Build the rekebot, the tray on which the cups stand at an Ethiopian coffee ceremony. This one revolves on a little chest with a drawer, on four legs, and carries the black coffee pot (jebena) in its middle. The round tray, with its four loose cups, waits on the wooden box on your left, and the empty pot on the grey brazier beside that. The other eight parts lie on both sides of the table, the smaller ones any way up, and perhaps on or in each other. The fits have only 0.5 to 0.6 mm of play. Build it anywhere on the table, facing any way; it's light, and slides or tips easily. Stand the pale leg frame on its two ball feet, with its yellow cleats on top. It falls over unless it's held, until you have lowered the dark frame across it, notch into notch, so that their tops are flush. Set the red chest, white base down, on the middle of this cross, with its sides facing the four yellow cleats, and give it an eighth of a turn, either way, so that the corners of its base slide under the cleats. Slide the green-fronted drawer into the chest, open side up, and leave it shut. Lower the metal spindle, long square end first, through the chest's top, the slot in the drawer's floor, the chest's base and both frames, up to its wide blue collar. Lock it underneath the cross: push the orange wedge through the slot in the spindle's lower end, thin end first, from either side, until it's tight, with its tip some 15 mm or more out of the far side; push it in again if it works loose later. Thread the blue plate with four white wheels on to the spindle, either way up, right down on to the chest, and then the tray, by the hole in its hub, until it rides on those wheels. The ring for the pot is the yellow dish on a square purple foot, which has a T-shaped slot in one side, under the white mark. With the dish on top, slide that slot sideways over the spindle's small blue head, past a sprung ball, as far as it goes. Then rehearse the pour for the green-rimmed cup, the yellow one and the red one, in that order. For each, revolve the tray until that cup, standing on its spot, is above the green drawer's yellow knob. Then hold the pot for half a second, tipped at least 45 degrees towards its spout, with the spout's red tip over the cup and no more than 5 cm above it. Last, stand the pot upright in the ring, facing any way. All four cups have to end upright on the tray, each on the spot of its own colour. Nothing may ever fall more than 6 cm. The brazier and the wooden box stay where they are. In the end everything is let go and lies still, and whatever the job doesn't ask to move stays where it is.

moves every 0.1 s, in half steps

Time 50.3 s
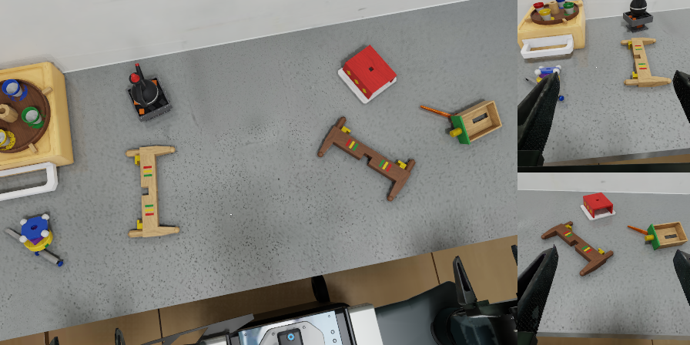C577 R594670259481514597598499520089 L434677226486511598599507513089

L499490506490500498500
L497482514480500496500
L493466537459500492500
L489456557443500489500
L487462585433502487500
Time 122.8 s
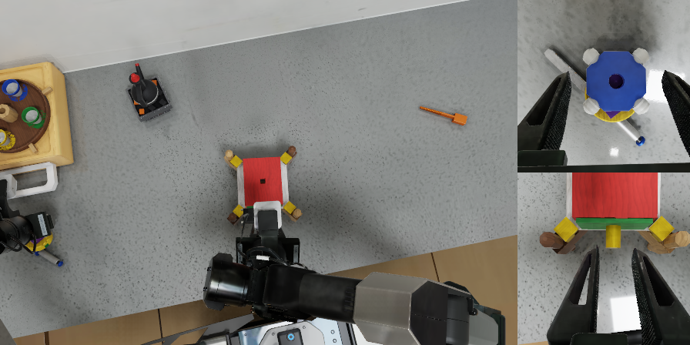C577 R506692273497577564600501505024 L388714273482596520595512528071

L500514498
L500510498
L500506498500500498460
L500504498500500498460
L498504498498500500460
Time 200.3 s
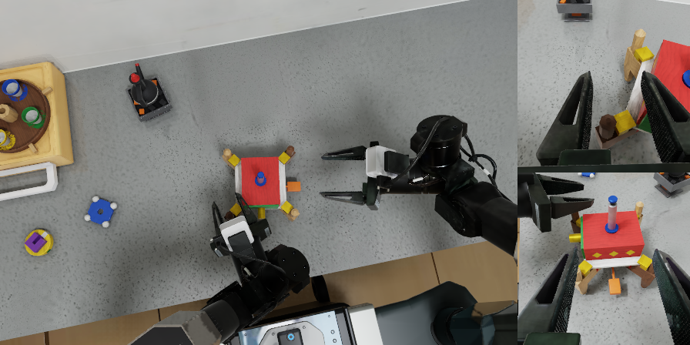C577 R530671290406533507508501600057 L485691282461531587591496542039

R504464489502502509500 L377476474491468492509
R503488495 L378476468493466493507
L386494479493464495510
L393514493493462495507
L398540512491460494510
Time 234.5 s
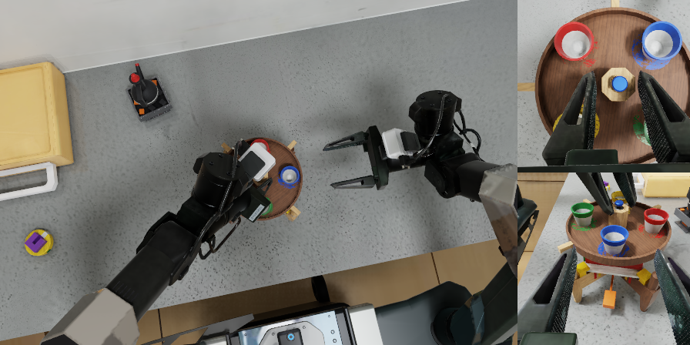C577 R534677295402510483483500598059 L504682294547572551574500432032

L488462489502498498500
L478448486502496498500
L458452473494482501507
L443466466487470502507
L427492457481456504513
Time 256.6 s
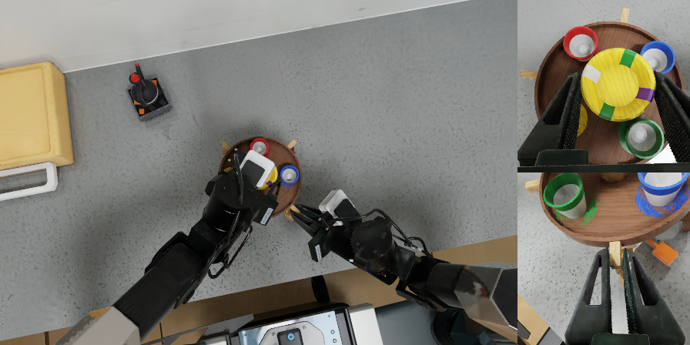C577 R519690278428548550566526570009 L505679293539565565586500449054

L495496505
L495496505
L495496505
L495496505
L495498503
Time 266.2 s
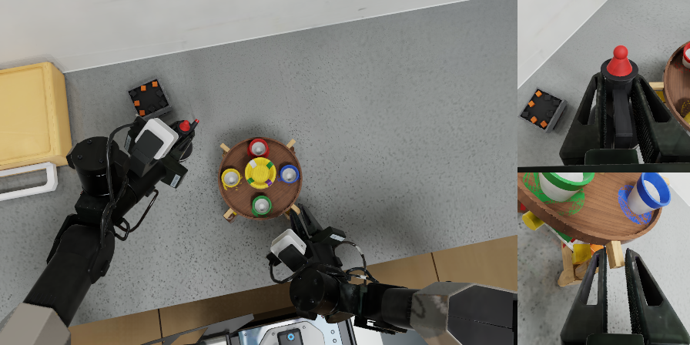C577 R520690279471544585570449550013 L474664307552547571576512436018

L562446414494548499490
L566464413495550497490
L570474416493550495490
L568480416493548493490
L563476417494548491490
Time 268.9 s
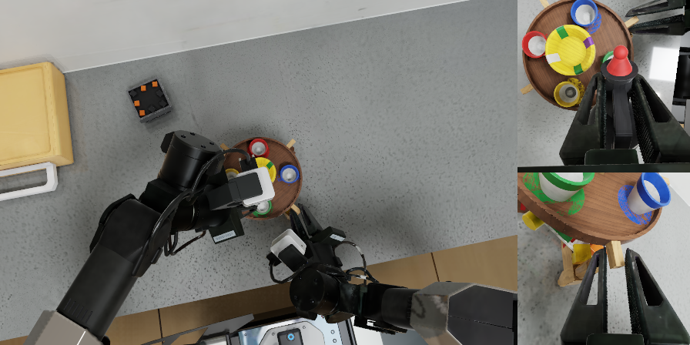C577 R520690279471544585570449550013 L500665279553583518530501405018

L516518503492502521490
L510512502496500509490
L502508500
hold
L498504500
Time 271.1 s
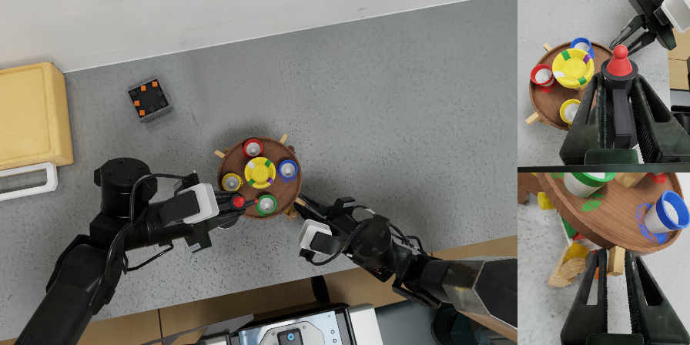C577 R521691284430545555532451581013 L496660277584548526530500405018

R532498576502450500500 L500496500
R523496578502450500500
R515494580502450502500
R505498576502448500500
R497504575500446500500
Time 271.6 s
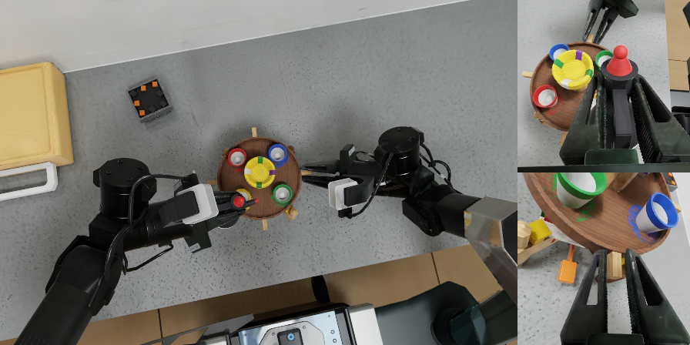C577 R523689296411543511487450585013 L496659277584547526530500405018

R488506569498446500500
R481510566496446499500
R477514553496454497500
R475518544495456497500
R481518533494468499500
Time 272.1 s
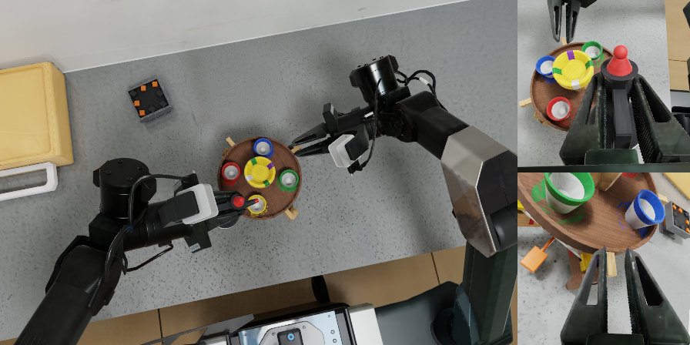C577 R520687306413543476454449572013 L496659277584547526530500405018

R485520524494478499500
R491524516494492499500
R496522507
R500510502
hold
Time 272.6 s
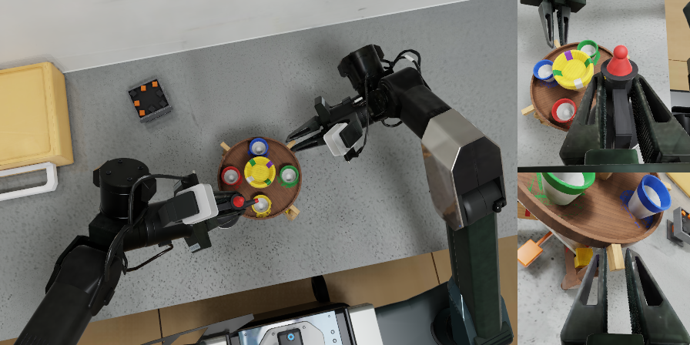C577 R518690309415543469449451571013 L496659277584547526530500405018

hold
hold
R500500500502498500504 L504506501496502507490
L508510502495502515490
R504488503500500500510 L515516507492502531490
R509480504500500500508 L523522507488504542490
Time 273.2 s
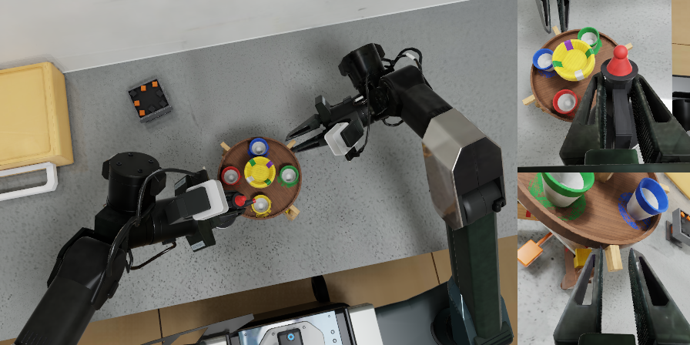C577 R519688309415543468449451570020 L496661278576560525531500405018

R519456496503502495507 L529524508484504548490
R525440487502502490500 L531526508486504548490
R531428457502504480500 L529524506488504542490
R535420436503506472500 L526524503489504535490
R544418411502508468500 L520516504494502521490
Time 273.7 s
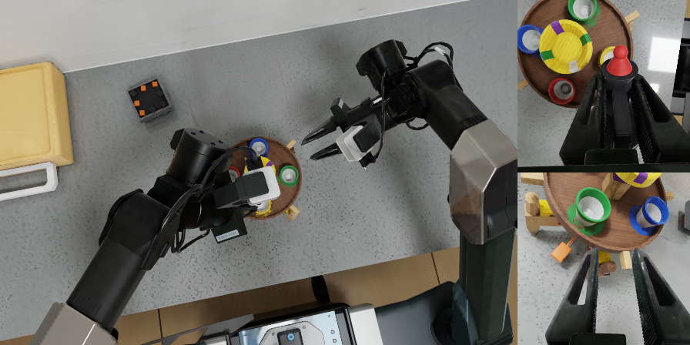C577 R526678302423557471444462574025 L500667279550585516530500404018

R550418402506508469500 L512508502496502509490
R550434402509512467500 L504504499
R546450403509514463500
R526480409512520458500
R506502418516528452500
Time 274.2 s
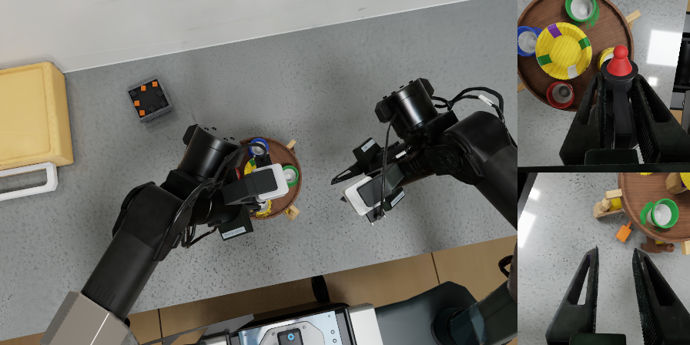C577 R537671283446583486449481584025 L501668280548587514529500404018

R492508425522536460500
R487508432529540467500
R488496438536546481500
R487482444540546494500
R490468447540546512500
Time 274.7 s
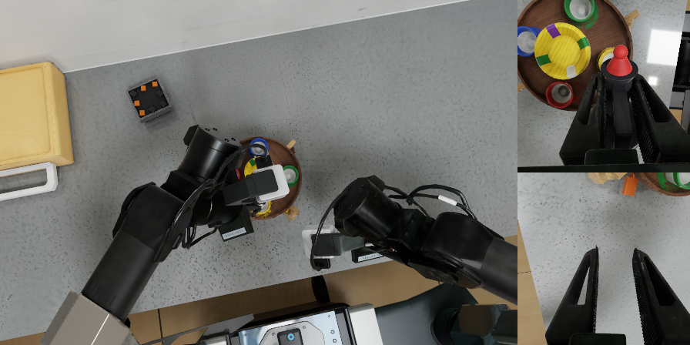C577 R536673273471591531488465593025 L501668280547587514529500404018

R493462452542544525500
R492462458538540536500
R487464463533536541500
R469494484527530538500
R449526500524526533500
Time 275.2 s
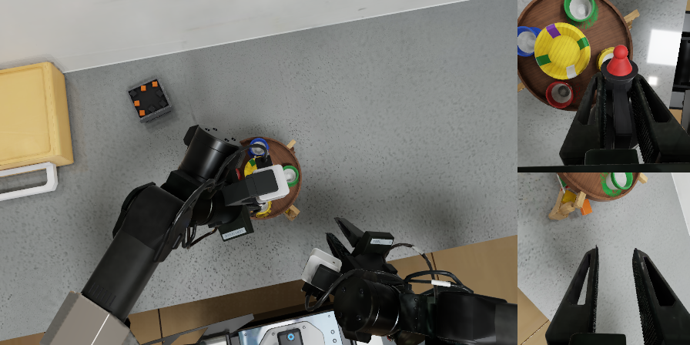C577 R531666269466565568538444573025 L501668279547587514529500404018

R446556518519526530500
R448576526515526525500
R462578527514526523500
R475578526512526521500
R488562518510520512500
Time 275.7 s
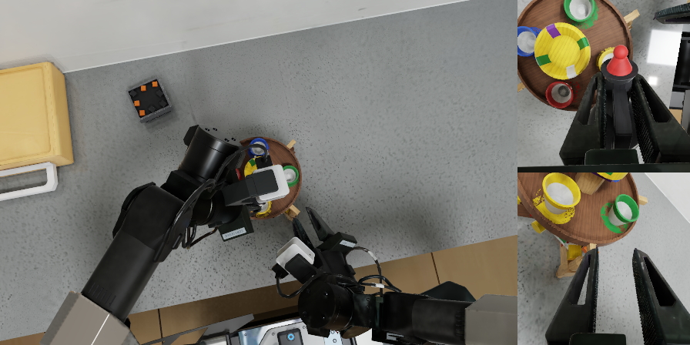C577 R521679275468546583567449554025 L501668279547587514529500404018

R496546511507512505500
R499526504502506500500
R502512500
R502504500
hold
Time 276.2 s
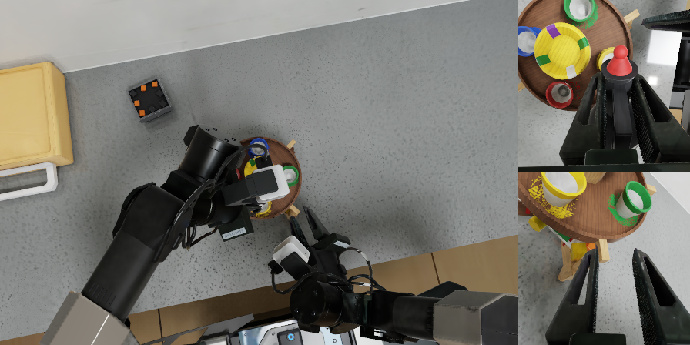C577 R521684276471544585570449550025 L501668279547587514529500404018

hold
R497506504 L496494499504500491490
R495514505500498500500 L490486500508500481490
R494524511 L479474494511498463490
R493536513 L469466494516498450490
R496532511501500496492 L463468491517498446490
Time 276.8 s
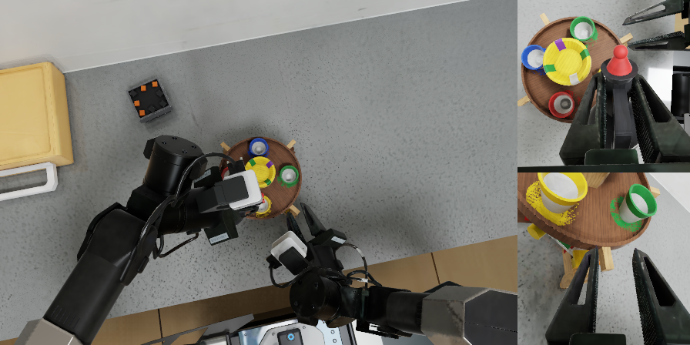C577 R519687278470543585571451550024 L500662279570568520528500404018

R499526506501498496492 L463470491517496446490
R505512507498490498490 L471482492512496462490
R510502512498482498494 L479490494507496475490
R522498525500468500500 L490496498503498486490
R528494534502456502500 L494498499
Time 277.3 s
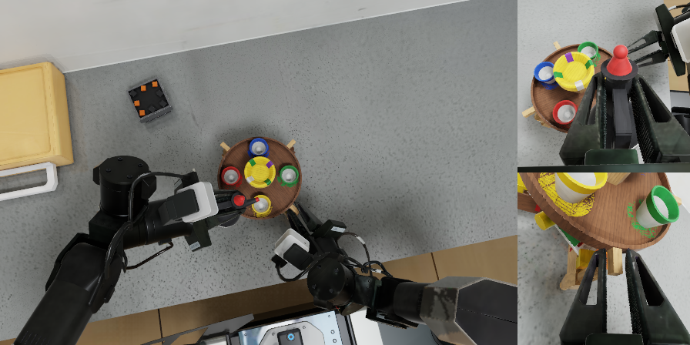C577 R519690280454545576558450564014 L496659278584547526529500404018

R537494548502450502500
R539494559502446502500
R537496571502448500500
R534498576502450500500
R523496578502448500500
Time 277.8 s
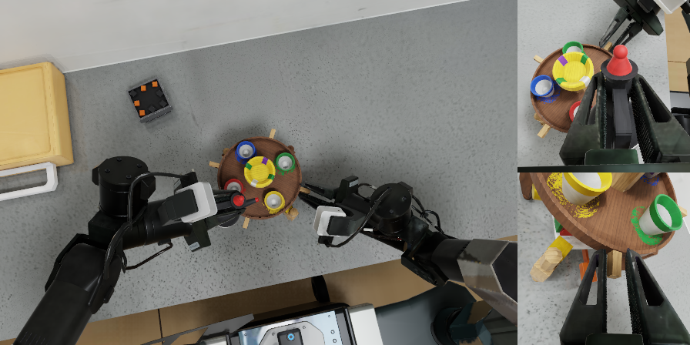C577 R523689289419544539514451586014 L496659278585546526530500404018

R515496580502446500500
R505502578500446500500
R497504577498446500500
R488510569496444499500
R481514564496444499500
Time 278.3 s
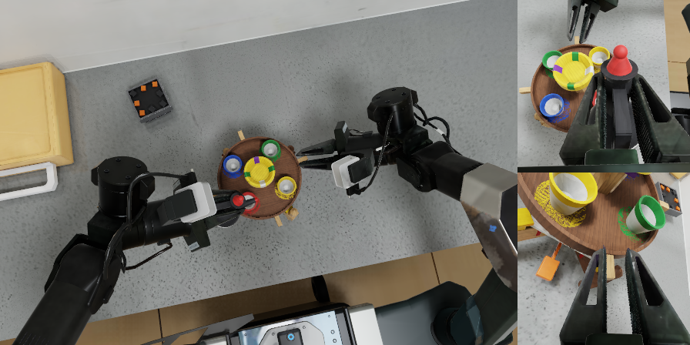C577 R522687302410543494470448580014 L495659278585546526530500404018

R477518553495450497500
R473518544493452496500
R477518532492462498500
R483518525494470499500
R489520516494484499500
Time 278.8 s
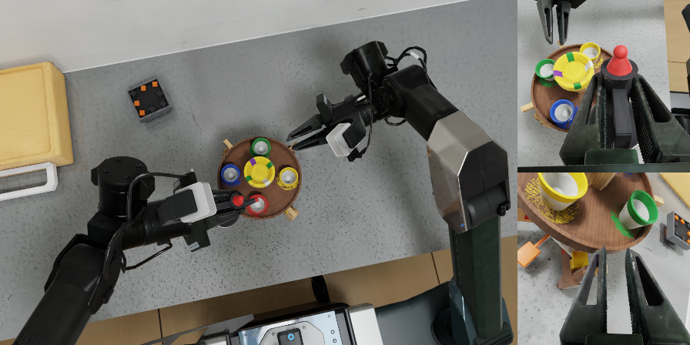C577 R518686309416543469448449568014 L495659278585546526530500404018

R494522511494494499500
R497518504
R500514500
R500514498
R502514498
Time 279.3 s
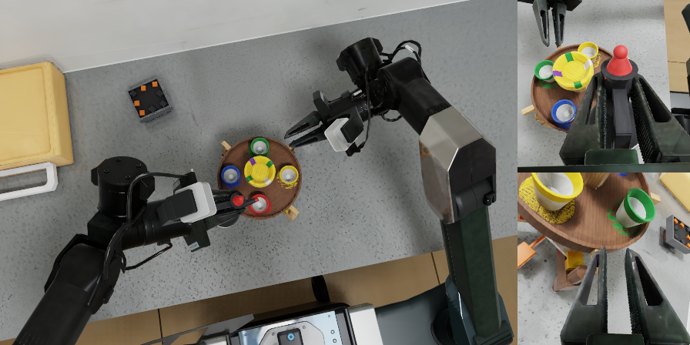C577 R517687310415541467448449568013 L495659278585546526530500404018

R502514498
R502512500
R500512500
R500510500
R500510500
R502510500
R502510500
R500510500
R500510500
R500510500
R502510500
R502510500
R502510500498500498505 L504506501498502508490
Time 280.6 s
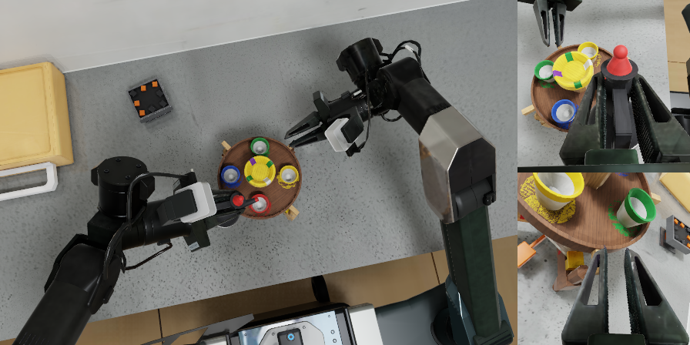C577 R517687310415541466448449568012 L495659278585547526530500404018

R500508500498500498505 L507512504497502516490
R506498501498500498511 L513518507492502531490
R510486502498500498509 L519524508488502542490
R521468508495506497507 L525524507486504548490
R530448514494512499500 L529526508486504550490
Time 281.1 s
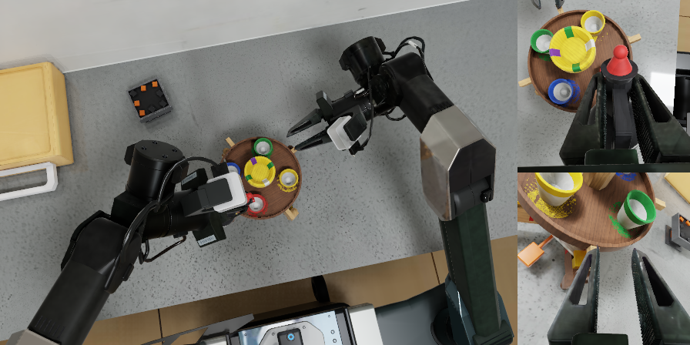C577 R520686310417543466447454571024 L497663279565573521531501405018

R544440515486524499500 L527524505488504542490
R551440508480534500500 L528524503489504535490
R559440489477540504500 L518516503494502521490
R564438474476540506500 L514506503496502509490
R569440450476538508500 L504504501
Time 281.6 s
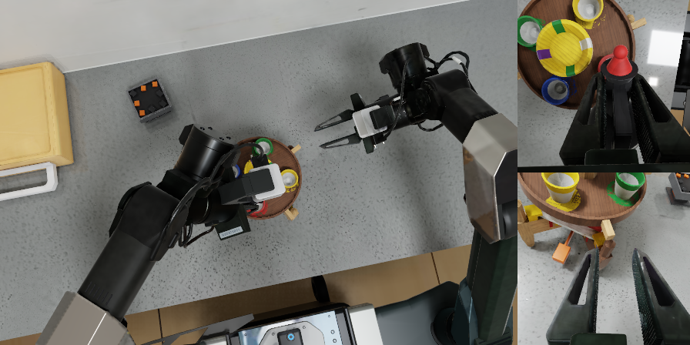C577 R532682309411541481470480593024 L500668280548587514529500404018

R569446438478538508500
R566458423478536508500
R561462416480534510500 L502502498
R544466431488524510500
R530470449496514507500
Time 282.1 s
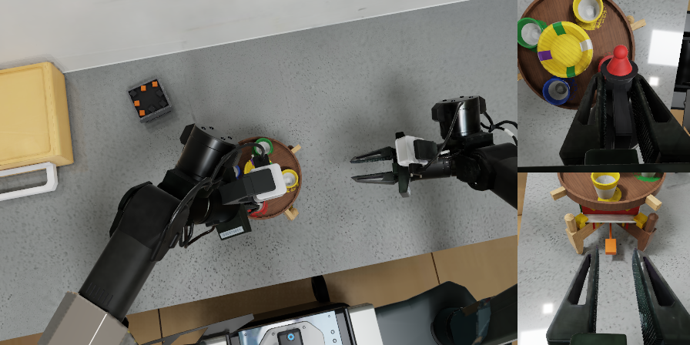C577 R546680294407537497498502600024 L501668280548587514529500404018

R513470474505506507500
R504474489505502507500
R499476496505500505500
R498480498505498505500
R498480498505498505500
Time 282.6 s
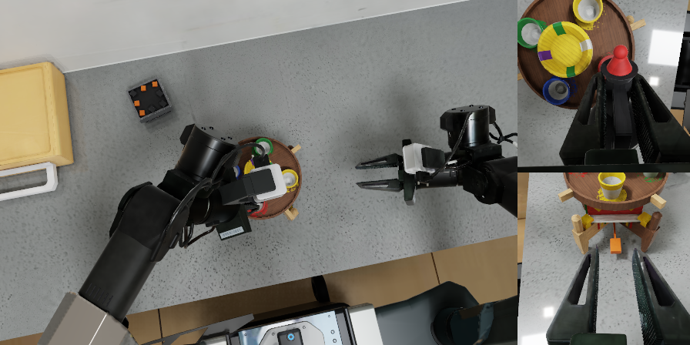C577 R547679292407536499500503600024 L501667280548587514529500404018

R498480500505498505500
R500484500
R500490500
R500496500
hold
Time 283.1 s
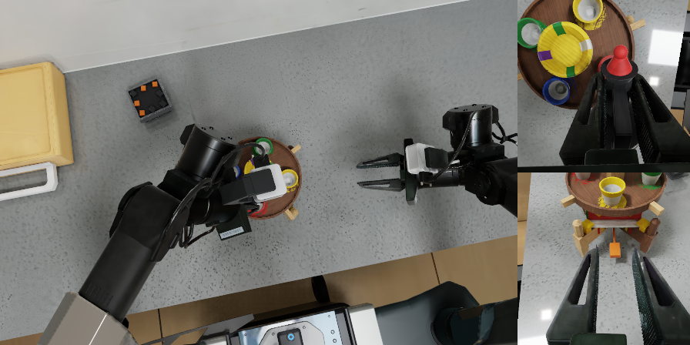C577 R547677292406534499500501600024 L501667280548587514529500404018

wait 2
L494494499504500491490
L490488498507500483490
L481478492511498467490
L475470491515496454490
L469470490516496448490
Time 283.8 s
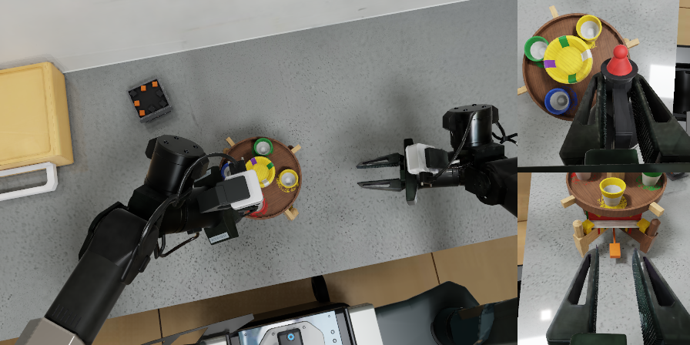C577 R547677292406534499499501600024 L500663279568570521528501404018

L469470490515498446490
L482470507514498448490
L493470523514496450490
L514470544515498454490
L524474556512500458490
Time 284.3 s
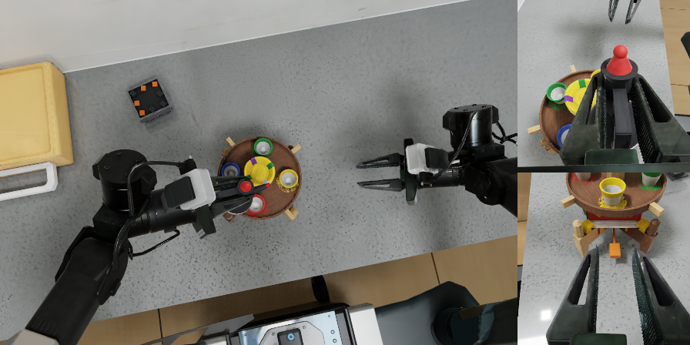C577 R547677292406534499500501600024 L500653284591530528530499404018

L532476555514502462490
L533488551511500465490
L524506533507500477490
L515518519505502485490
L507524507501502494490
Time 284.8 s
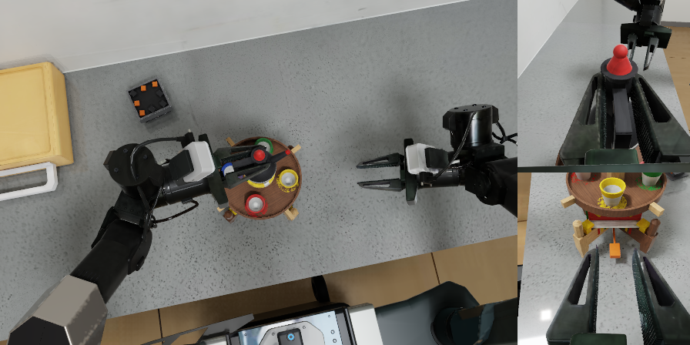C577 R547677292406534499500501600024 L505652294595507530530498405018

L502522500
L500510498
L500504498
hold
hold
L496506501
